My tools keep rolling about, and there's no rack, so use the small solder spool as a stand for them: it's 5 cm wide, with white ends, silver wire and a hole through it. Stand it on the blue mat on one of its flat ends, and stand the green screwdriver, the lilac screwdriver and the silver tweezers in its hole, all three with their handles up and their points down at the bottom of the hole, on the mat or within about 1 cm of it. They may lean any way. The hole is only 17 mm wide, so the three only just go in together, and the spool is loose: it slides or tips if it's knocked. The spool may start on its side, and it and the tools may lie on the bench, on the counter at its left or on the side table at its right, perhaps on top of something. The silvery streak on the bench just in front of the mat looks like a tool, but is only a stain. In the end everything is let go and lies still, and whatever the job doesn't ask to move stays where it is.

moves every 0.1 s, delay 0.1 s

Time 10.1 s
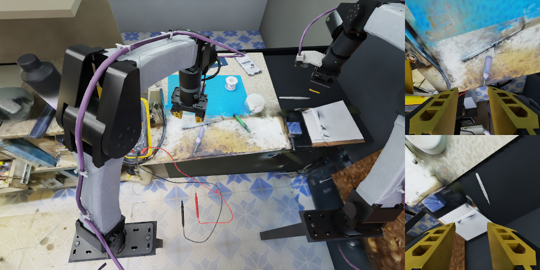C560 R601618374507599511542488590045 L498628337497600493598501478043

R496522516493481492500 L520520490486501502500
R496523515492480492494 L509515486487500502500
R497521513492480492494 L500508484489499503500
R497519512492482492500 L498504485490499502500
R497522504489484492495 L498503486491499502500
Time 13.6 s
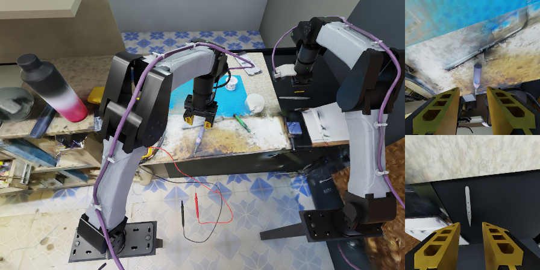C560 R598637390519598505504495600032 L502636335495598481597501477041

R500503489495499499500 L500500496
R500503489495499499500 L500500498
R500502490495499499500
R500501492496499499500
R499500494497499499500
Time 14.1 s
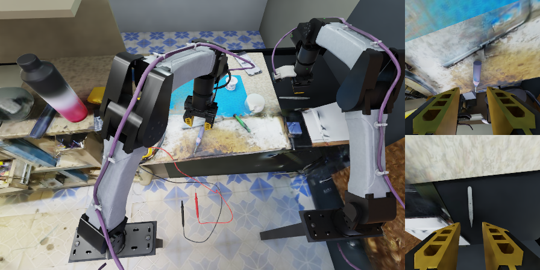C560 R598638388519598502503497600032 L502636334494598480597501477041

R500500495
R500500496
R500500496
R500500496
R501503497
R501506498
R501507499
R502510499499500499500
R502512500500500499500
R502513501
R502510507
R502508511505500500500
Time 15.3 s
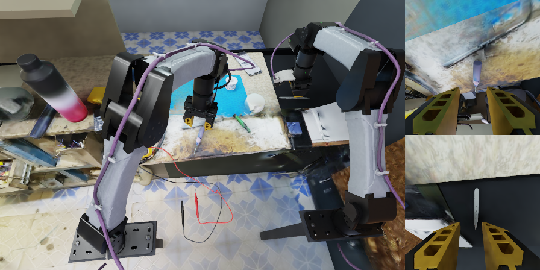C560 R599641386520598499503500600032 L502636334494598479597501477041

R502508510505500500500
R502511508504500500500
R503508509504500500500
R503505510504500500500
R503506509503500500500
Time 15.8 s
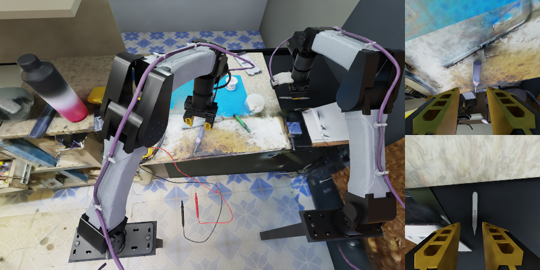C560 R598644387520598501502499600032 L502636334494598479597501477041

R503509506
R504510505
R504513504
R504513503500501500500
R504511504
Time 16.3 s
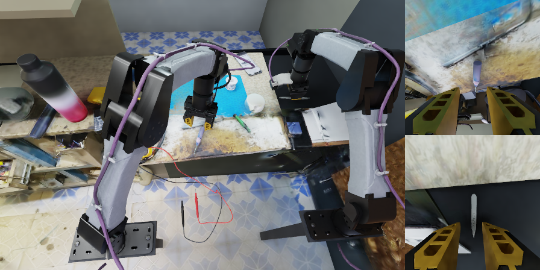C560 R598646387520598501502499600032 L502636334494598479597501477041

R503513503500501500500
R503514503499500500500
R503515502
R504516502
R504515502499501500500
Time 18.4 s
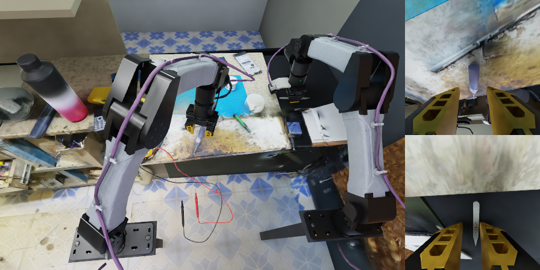C560 R599650386520598498502502600020 L504643331494597478597501475041

R501502502500500500490 L501518501501500500500
R501502500499500500492 L500520500499500501500
R501502499499500500494 L498522498498500502500
R501488500499500500495 L498522498498500502500
R501474501499500500495 L498522498498500501500
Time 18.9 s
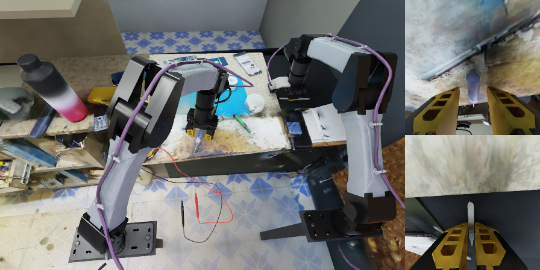C560 R598650387520598498502501600008 L503647330493597477597501475041

R500460502499500501495 L498521498
R499454500499501501505 L498521498
R489461492498502509500 L498521498498500501495
R479472484496503516500 L498521498498500501495
R469480479496503523500 L497521498498500502490
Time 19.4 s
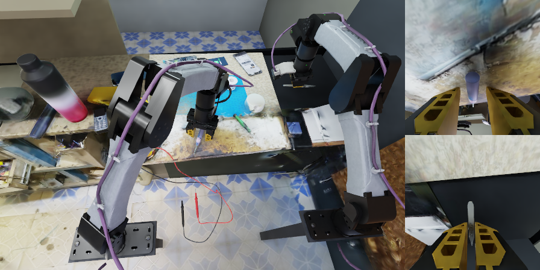C560 R597636390516599502502498600008 L504647330493597476597500475037

R464475484500504527500 L496521499499500502490
R461467489504506529500 L495521499499500503490
R459456500510507531500 L495521499499500503490
R458452508512508532500 L495507501499500503490
R458453510512508533500 L496493502500500503490
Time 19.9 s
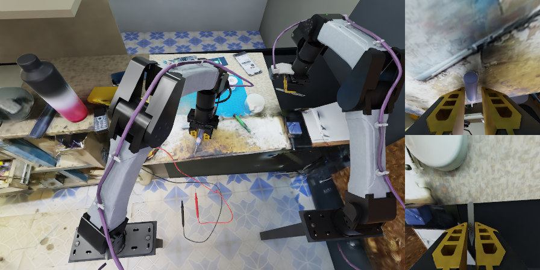C560 R584633383488599496505505600008 L504647330494597475597499475019

R458454513510508533500 L497479504500500503490
R459455513509508533500 L497465504500500503492
R460451517509508533500 L496463513506504498495
R461445520509508534500 L493468519509507495495
R462441522510508534500 L490475524513510491505
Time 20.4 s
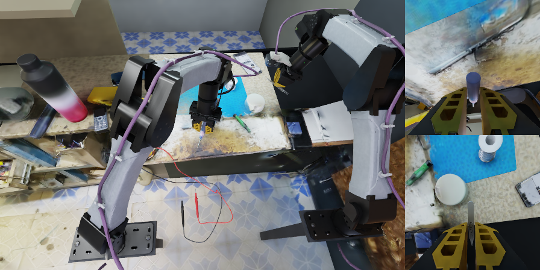C560 R571626385457590500511505599008 L506640333496597477596498474016

R462440525510508535500 L492473533519512487500
R462446524509507535500 L493472541523513483500
R461448524509507535500 L496474546526513481500
R460452524509507535500 L500477548526514480500
R459456521508506535500 L503478548527515480500
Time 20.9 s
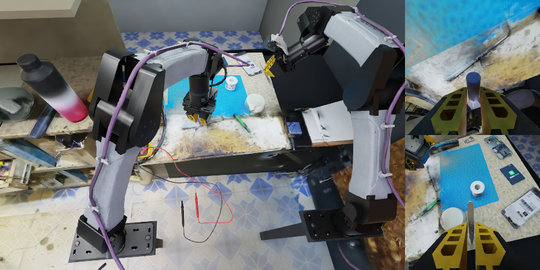C560 R559617391431572507519508598008 L503636342508599492592490462016

R457456520509505536500 L505476549527515479500
R454450521513505536500 L506474549528515479500
R451445521515504537500 L506470551529515478500
R451441522517503537500 L506468551530515478500
R456442523517502535500 L506466551531515478500
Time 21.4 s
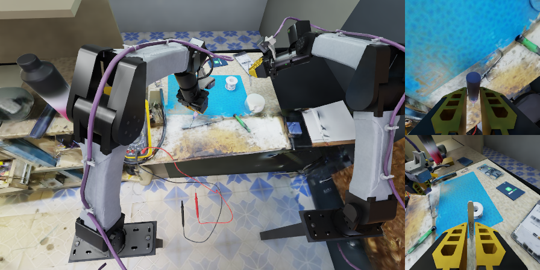C560 R545621396413546515526518595008 L502636355527596509583481447016

R461445520516502533500 L506465551532516478500
R474451514514500525500 L507463551532516478500
R484461508512498518500 L507461551533516478500
R492469503510497512500 L507461550533515478500
R495479499508496508500 L506464548532515478500
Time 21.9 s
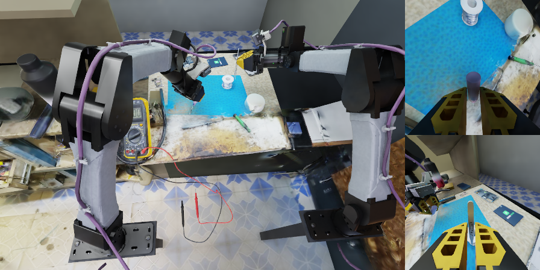C560 R536613402406525523528518594008 L502632368548585523571478433016

R496485496506496506500 L505467547531515479500
R497489495505496505500 L504472546531516480500
R497490494505496504500 L504480535525512485500
R497491494505496504500 L505478535524512486500
R497491494505496504500 L505471535525511486500
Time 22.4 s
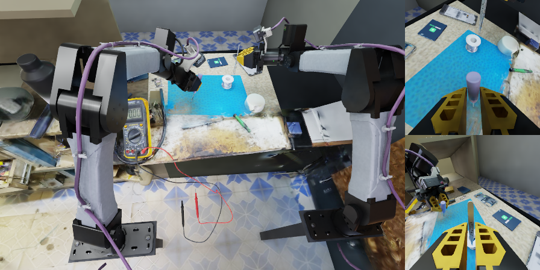C560 R536611402405522524528517595008 L503629380567567532557480421016

R497491494505496504500 L504469536526511486500
R497491494505496504500 L500472529523508489500
R497491494505496504500 L499474526521507490500
R497491494505496504500 L500474524520506491500
R498490496505496503500 L500474525520506491500
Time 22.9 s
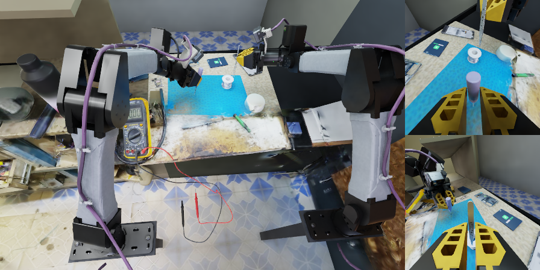C560 R535612402405522523527518595008 L504627386577555534549484414016

R498489497506497503500 L498476524520506492500
R498489497506497503500 L497476524520506492500
R498489498506497503500 L497476523519505492500
R498489498506497503500 L497476521518505493500
R498490498506498503500 L497477517517504494500
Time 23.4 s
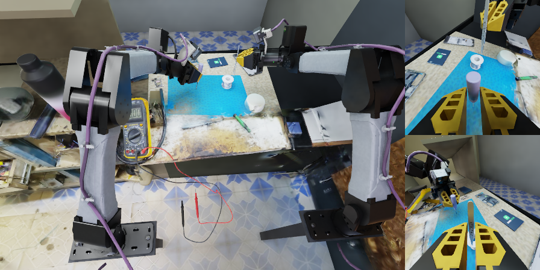C560 R535611401405521522526518595008 L505626391581547534545487412016

R498490498506498503500 L497478515516503496500
R498490498505498503500 L497479513515502497500
R498490498505498502500 L496481512514502497500
R498490498505498502500 L496481512513502497500
R498490498505498502500 L496482512513502497500
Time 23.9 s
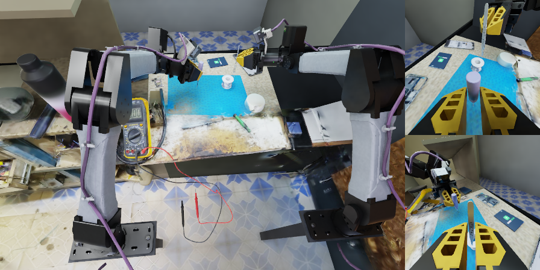C560 R535611401405521523526518595008 L505625391583545534544488411016

R498490498505498502500 L496482512513502497500
R498490498505498502500 L496482512513501498500
R498490498505498502500 L495482512513501498500
R498490498505498502500 L495482512513501498500
R498490498505498502500 L495482512513501498500
R498490498505498502500 L495482512513501498500
R499491498504498502500 L495482512513501498500
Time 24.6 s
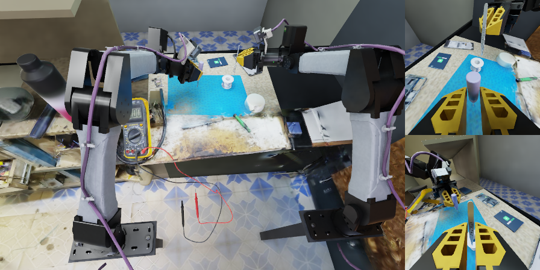C560 R535611401405520522526516595008 L505624391583544534543489410016

R499493498503498502500 L496483511512501498500
R499494499 L498485509510501498500
R500495499 L500488506508501498500
R500496499 L502492504505501499500
R500496500 L501494503503500500500
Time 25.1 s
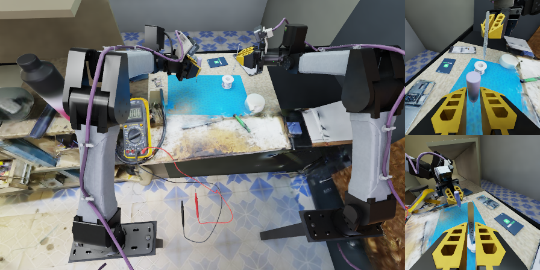C560 R535610401404518521524514596008 L504621394584540537542495409016

R500497500 L501495502
R500497500 L501495502
R500497500 L501496502
R500497500 L501496502
R500497500 L501496502
R500497500 L501496502
R500498500 L501495502
R500498500 L501495502
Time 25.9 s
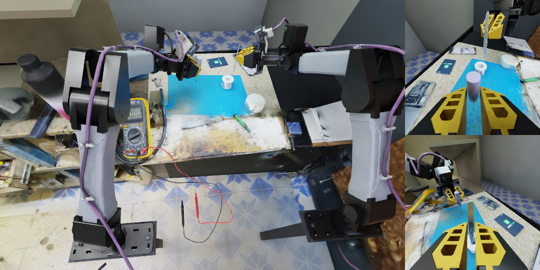C560 R535609401404518521524514596008 L504621394584540537542496409016

L501496502
R499499500 L501496502
R498500501 L501496502
R497500501 L501496502
R497501501 L501496502
R496502502 L501496502
R496503503501500500500 L501497501
R496504504 L501498501
R496505504
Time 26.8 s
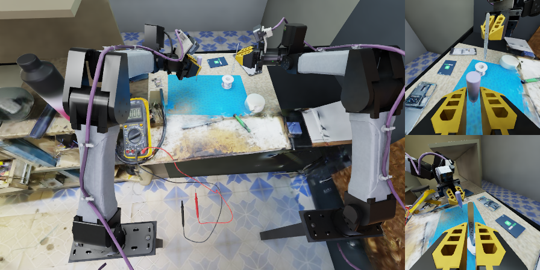C560 R534609401404517520523514596008 L504621395584539538542497409016

R496505505501500499500
R496505506
R496503506
R496502507
R496502507502500500500
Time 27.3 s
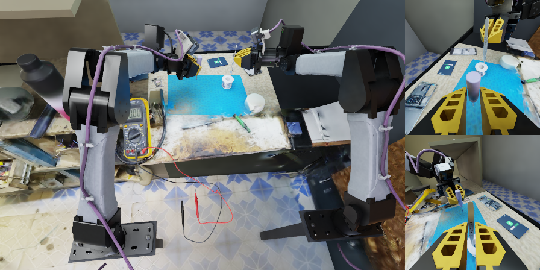C560 R532610400403517519522514596008 L504621395584539538542497409016

R496502508
R497502507
R497500507
R498497506
R498496506
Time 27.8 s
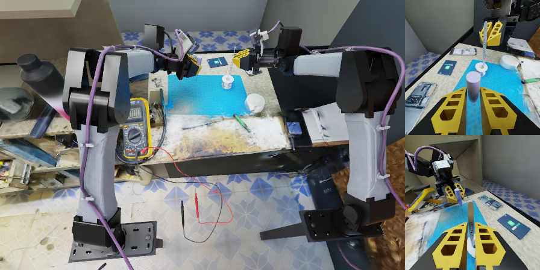C560 R532612401403518519522515597008 L504621395584539538542497409016

R499497506
R499497506
R499497506
R499498506
R499499504
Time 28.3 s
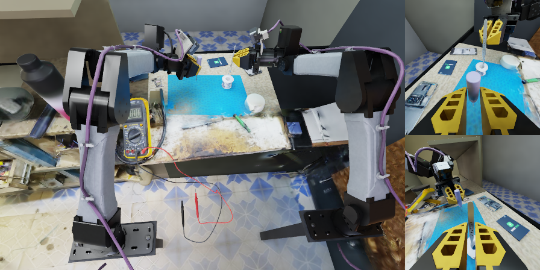C560 R531611402403517519522513597008 L504621395584539538543497410016

R499500502
R500501502
hold
hold
hold
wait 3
